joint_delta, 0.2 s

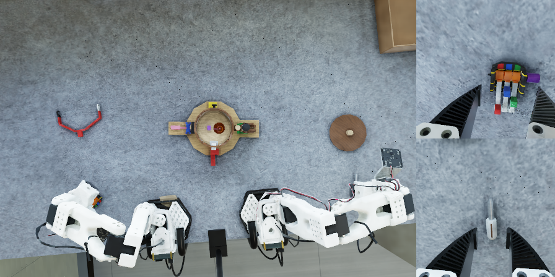R joints 86 13 7 70 -12, 16 -333 27, 0 0 -100, -17 -99 0, 23. L joints -71 -7 35 62 68, 54 276 23, 3 -1 -100, -72 70 -2, 44. Camera 156 -9 696, 1 1 -100, -10 -100 -1

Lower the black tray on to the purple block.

R500500500500500499 L491517506473484499
